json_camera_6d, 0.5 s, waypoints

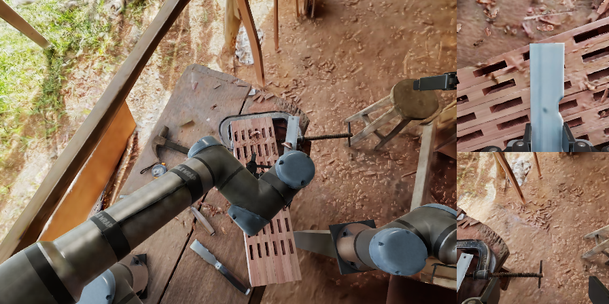R 467 -157 546, -6 -19 98, 99 -9 5, 88. L 133 126 766, 0 30 95, 21 -93 30, 32. Camera 897, 0 -31 -95
{"right": {"position": [0.467, -0.157, 0.546], "rotation": [-0.080, -0.978, -0.193, 0.995, -0.091, 0.047], "gripper": 0.088}, "left": {"position": [0.133, 0.126, 0.766], "rotation": [-0.977, -0.203, 0.064, 0.212, -0.931, 0.296], "gripper": 0.032}}

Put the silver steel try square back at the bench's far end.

{"right": {"position": [0.467, -0.157, 0.546], "rotation": [-0.080, -0.978, -0.193, 0.995, -0.091, 0.047], "gripper": 0.088}, "left": {"position": [0.058, -0.081, 0.831], "rotation": [-0.686, -0.693, 0.222, 0.727, -0.653, 0.211], "gripper": 0.000}}
